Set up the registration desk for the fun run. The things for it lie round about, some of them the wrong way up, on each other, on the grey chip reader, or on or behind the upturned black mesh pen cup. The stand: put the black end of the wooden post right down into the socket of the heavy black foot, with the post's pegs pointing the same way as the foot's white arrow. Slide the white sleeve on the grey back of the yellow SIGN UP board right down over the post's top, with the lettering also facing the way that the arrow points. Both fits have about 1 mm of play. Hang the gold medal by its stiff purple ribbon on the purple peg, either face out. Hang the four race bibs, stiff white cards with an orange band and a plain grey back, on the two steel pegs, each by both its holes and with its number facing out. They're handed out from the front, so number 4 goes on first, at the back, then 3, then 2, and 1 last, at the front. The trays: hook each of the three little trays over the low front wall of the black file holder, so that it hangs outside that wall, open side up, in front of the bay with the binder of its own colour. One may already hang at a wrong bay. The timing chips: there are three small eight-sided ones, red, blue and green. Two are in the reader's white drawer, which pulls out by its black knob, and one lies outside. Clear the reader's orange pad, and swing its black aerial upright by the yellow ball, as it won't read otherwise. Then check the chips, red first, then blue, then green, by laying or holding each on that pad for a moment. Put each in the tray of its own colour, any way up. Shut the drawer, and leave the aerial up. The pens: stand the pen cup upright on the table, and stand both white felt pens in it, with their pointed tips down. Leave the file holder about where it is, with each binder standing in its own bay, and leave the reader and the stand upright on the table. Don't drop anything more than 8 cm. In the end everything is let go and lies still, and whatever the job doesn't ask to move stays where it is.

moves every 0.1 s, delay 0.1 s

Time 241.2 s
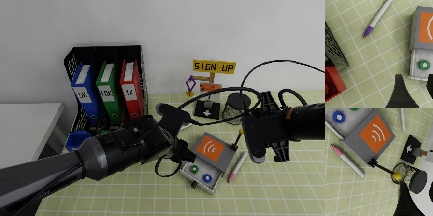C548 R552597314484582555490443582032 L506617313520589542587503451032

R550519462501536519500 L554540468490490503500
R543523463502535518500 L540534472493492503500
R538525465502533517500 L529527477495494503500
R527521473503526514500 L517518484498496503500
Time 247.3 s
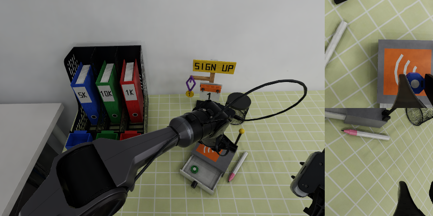C548 R576610293498577564560449562032 L534631325519594529580502440023

L503511502
L502511501
L502512501
L501513501
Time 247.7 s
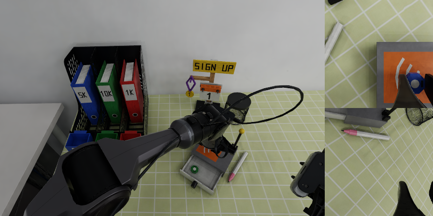C548 R576610293498577564560449562032 L535635326520594529579502439023

L501512500
L501510500
L501507500
L501505500
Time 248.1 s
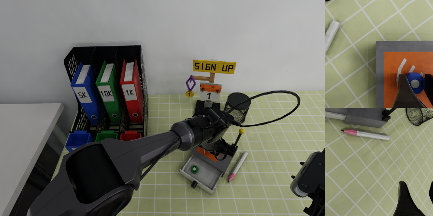C548 R576610293498577564560449562032 L535638326520594529579502439023

L501503500
L501503500
L500503500
L500503500
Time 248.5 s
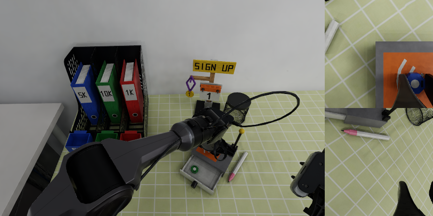C548 R576610293498577564560449562032 L535638326521593529579502439023

L499502500
L499502500
L499502499
L499502499
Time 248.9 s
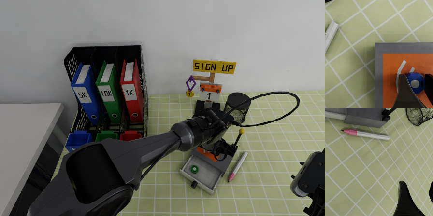C548 R576610293498577564560449562032 L535638326521593530579501439023

L499502499
L499502500
L499502500
L499502500
L499502500
L499502499
L499502499
L499502499
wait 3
L498489500
L498476501
L484466504499498502500
L474455509499496501500
L455450515500493500500
L440451517500491500500
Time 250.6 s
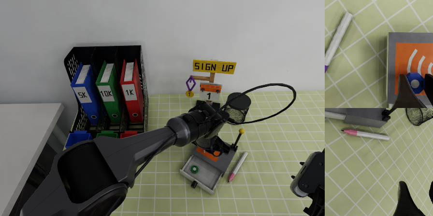C548 R576610293498577564560449562032 L528633327515595527581504441023

L427458512498490502500
L422463508498490503500
L422466500497490503500
L422467494497489502500
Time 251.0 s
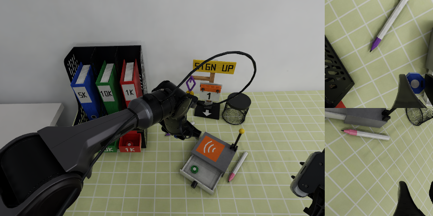C548 R576610293498577564560449562032 L504623331506597525587507451023

L422470489497489502500
L422473486497488502500
L421478488497487501500
L420482491497485500500
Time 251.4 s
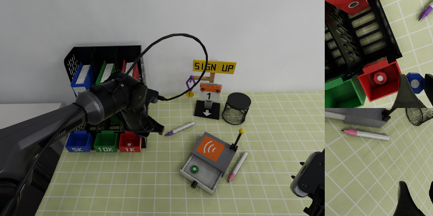C548 R576610293498577564560449562032 L476617328498598520593509463023

L419487498498483500500
L420491503499482499500
L422493504500483499500
L425494503501483499500
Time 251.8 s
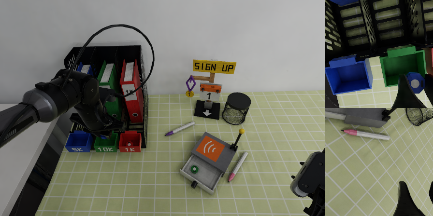C548 R576610293498577564560449562032 L445616327492599513598510485023

L442495502502487499500
L458496502503490498500
L478499504504495498500
L492502506504498498500
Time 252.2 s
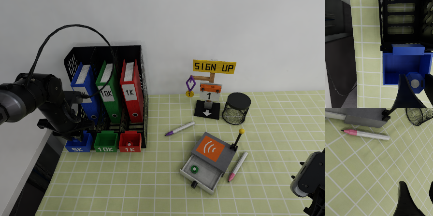C548 R576610293498577564560449562032 L428618326491599509600509499023

L499499506504500499500
L501496507504501499500
L501493506504501499500
L502493506504501499500
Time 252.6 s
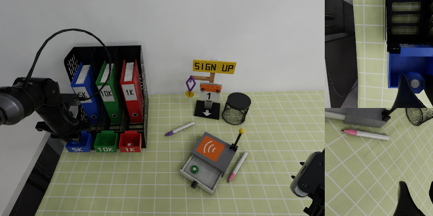C548 R576610293498577564560449562032 L427620326491599509600509499023

L501493506504500499500
L501492507504500499500
L501492506503500499500
L501493505
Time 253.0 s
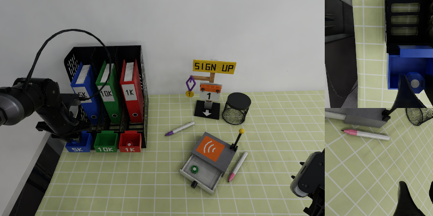C548 R576610293498577564560449562032 L427620326491599510600509499023

L501494504
L500495502
L500497501
hold
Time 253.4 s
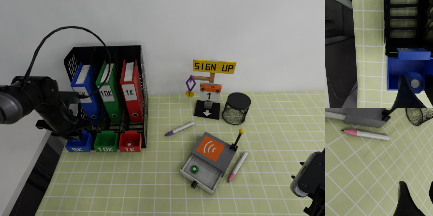C548 R576610293498577564560449562032 L428618327492599512600508499023

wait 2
L501502500
L502504500501500501500
L501511501
L499518501
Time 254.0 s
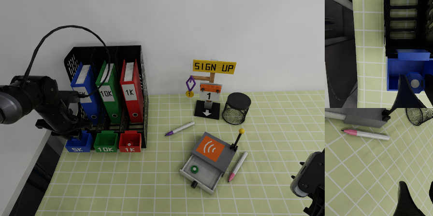C548 R576610293498577564560449562032 L428619328492599513600508499023

L498522499
L498525499
L498523498
L498520498
